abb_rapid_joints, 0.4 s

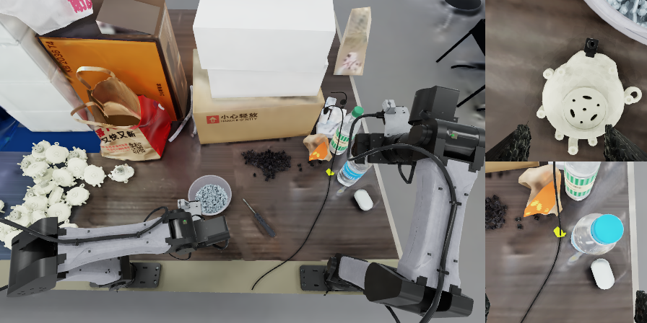R joints -14 78 98 -85 -7 -13, 274 -356 296, 44 1 -90, -1 -100 -1, 94. L joints -72 83 51 -57 -15 -81, 110 107 58, 24 8 -97, 15 -99 -5, 48. Camera -44 -37 858, 45 0 -89, 1 -100 0
T_ROB_R: MoveAbsJ [-14.2,77.8,98.3,-85.0,-6.6,-12.5], vmax, fine, tool0;
T_ROB_R: g_MoveTo 94.0;
T_ROB_L: MoveAbsJ [-72.0,83.4,50.7,-57.5,-14.5,-80.9], vmax, fine, tool0;
T_ROB_L: g_MoveTo 48.2;

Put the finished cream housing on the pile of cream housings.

T_ROB_L: MoveAbsJ [-70.5,85.1,48.7,-51.1,-14.8,-78.8], vmax, fine, tool0;
T_ROB_L: g_MoveTo 48.1;
